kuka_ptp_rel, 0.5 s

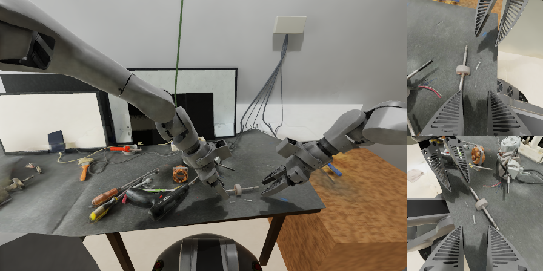R joints -6 -87 -90 -121 45 -35 47, 207 -211 92, 17 51 -85, 95 -32 0, 53. L joints -32 29 135 -112 -97 25 -5, 203 -53 80, 12 -46 -88, -97 -25 -1, 53. Base. Camera -242 22 563, 87 1 -48, 1 -100 1

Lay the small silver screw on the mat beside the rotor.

R: GRIP(54.2)
L: PTP_REL {A1 -0.85, A2 5.10, A3 1.55, A4 -3.10, A5 3.00, A6 -3.11, A7 -0.75}
L: GRIP(53.6)
